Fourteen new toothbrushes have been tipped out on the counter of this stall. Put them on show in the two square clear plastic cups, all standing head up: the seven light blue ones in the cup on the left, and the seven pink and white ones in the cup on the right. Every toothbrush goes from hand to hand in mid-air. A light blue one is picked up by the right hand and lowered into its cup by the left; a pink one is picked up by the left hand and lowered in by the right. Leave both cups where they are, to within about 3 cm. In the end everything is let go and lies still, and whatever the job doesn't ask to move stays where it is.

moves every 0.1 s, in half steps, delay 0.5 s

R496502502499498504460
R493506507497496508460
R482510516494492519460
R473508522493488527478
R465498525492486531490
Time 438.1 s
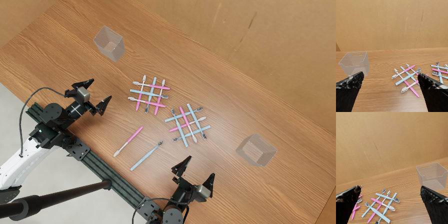C575 R531687251557499582578531445096 L439693322568509573573503432097

R465484525496488533500
R461484525492490535500
R459488525491492537500
R457486524488494536500
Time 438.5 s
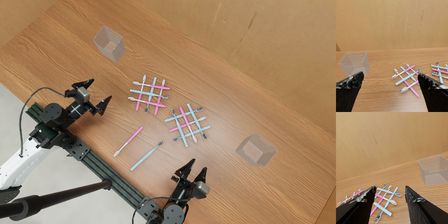C575 R529693253553509584578534447040 L439693322568509573573503432097

R457486524486496534500
R455488524484498532500
R454490522482500531500
R450492520479502527500
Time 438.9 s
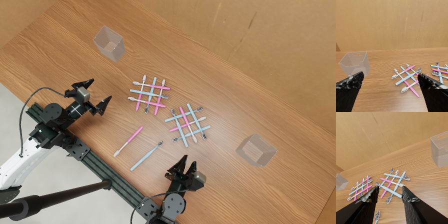C575 R520699258539533586574544450036 L439693322568509573573503432097

R448490521477504525500
R446490519474504519500
R444492517474506517500
R440492516473508511500
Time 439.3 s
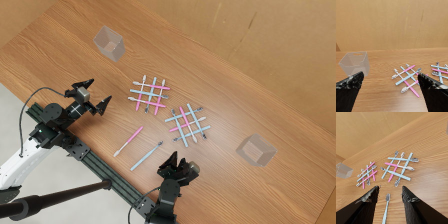C575 R511703260526552582569549447036 L439693322568509573573503432097

R437494514471508508500
R435494512472510500500
R433496509473510495500
R458486515489512495500
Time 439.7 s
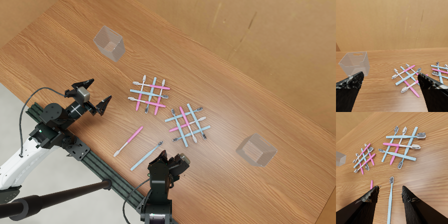C575 R499709260513575565565543437036 L439693322568509573573503432097

R457492514491512489500
R449500509486508484500
R453500512490506485500
R459510511496506484500
